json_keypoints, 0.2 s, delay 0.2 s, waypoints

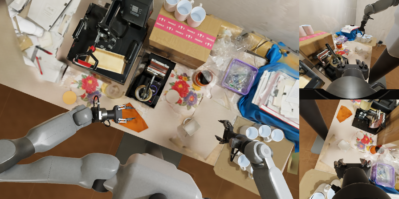R 333 -253 187, 13 32 -94, 95 23 21, 89. L 237 217 255, 35 -73 -59, -90 -43 0, 50. Camera 284 145 1331, 5 2 -100, 37 -93 0
{"right": {"points": [317.0, -290.9, 299.9, 280.7, -265.4, 175.7, 384.7, -240.3, 198.7]}, "left": {"points": [195.1, 304.5, 325.1, 205.8, 201.8, 254.7, 268.7, 232.1, 254.8]}}

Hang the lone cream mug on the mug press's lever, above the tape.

{"right": {"points": [291.0, -181.5, 236.6, 257.4, -207.8, 111.8, 318.5, -117.9, 124.4]}, "left": {"points": [194.7, 304.1, 325.1, 205.1, 201.3, 254.7, 268.6, 231.8, 254.8]}}
